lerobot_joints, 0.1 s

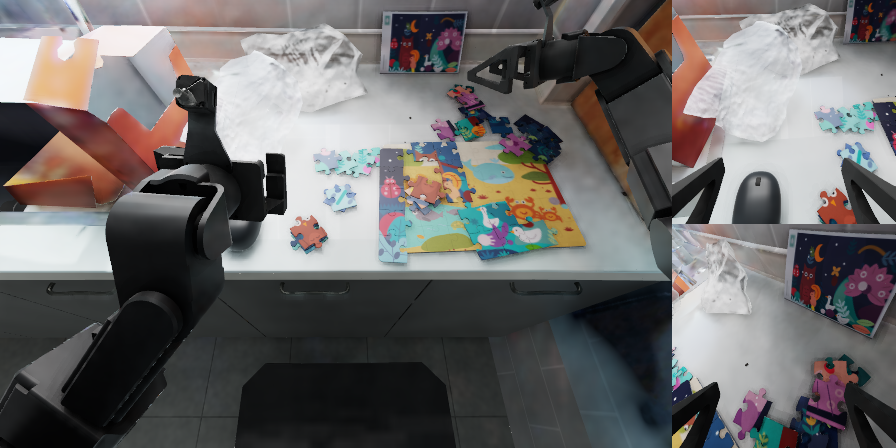R joints -47 30 21 -52 -64 44 55, 728 -251 96, 51 70 -50, 66 -69 -29, 96. L joints 10 -20 -36 135 -6 36 -79, 477 142 136, 86 -8 -51, -9 -100 0, 89. Torso joints 80. Base. Camera 219 25 430, 50 0 -87, -1 -100 0
{"right_j1.pos": -46.8, "right_j2.pos": 30.4, "right_j3.pos": 21.0, "right_j4.pos": -51.6, "right_j5.pos": -64.0, "right_j6.pos": 43.6, "right_j7.pos": 54.8, "right_grip.pos": 96, "left_j1.pos": 9.8, "left_j2.pos": -20.0, "left_j3.pos": -36.1, "left_j4.pos": 134.8, "left_j5.pos": -5.7, "left_j6.pos": 36.0, "left_j7.pos": -79.3, "left_grip.pos": 89, "t1.pos": 80.0, "forward.pos": 0.0, "left.pos": 0.0, "turn_left.pos": 0.0}

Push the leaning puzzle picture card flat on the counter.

{"right_j1.pos": -46.8, "right_j2.pos": 30.4, "right_j3.pos": 21.0, "right_j4.pos": -51.6, "right_j5.pos": -64.0, "right_j6.pos": 43.6, "right_j7.pos": 54.8, "right_grip.pos": 98, "left_j1.pos": 9.8, "left_j2.pos": -20.0, "left_j3.pos": -36.2, "left_j4.pos": 134.8, "left_j5.pos": -5.7, "left_j6.pos": 36.1, "left_j7.pos": -79.3, "left_grip.pos": 90, "t1.pos": 80.0, "forward.pos": 9.9, "left.pos": -1.3, "turn_left.pos": 0.0}
